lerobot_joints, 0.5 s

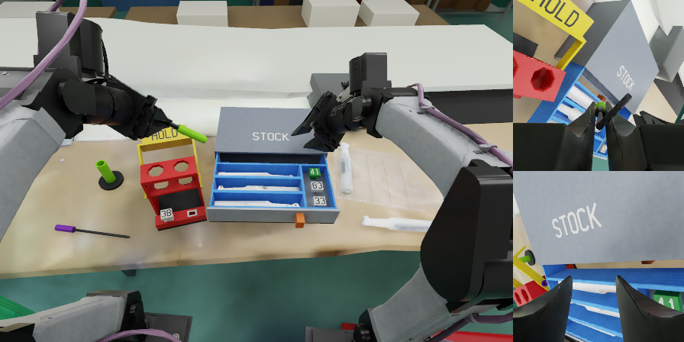R joints 7 95 79 -32 -21 39, 409 -93 188, 57 44 -69, -19 -75 -63, 42. L joints 3 68 75 -49 7 -60, 326 199 282, 75 -7 -66, 56 -45 69, 9. Camera -69 -6 628, 64 3 -77, 7 -100 2
{"right_j1.pos": 7.0, "right_j2.pos": 95.0, "right_j3.pos": 79.0, "right_j4.pos": -32.4, "right_j5.pos": -21.4, "right_j6.pos": 39.2, "right_grip.pos": 48, "left_j1.pos": 3.3, "left_j2.pos": 67.7, "left_j3.pos": 74.9, "left_j4.pos": -48.5, "left_j5.pos": 6.8, "left_j6.pos": -60.5, "left_grip.pos": 10}

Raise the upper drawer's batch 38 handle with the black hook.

{"right_j1.pos": 2.3, "right_j2.pos": 89.3, "right_j3.pos": 71.6, "right_j4.pos": -21.3, "right_j5.pos": -33.9, "right_j6.pos": 52.0, "right_grip.pos": 49, "left_j1.pos": -5.9, "left_j2.pos": 68.2, "left_j3.pos": 71.9, "left_j4.pos": -42.5, "left_j5.pos": 14.0, "left_j6.pos": -80.2, "left_grip.pos": 0}
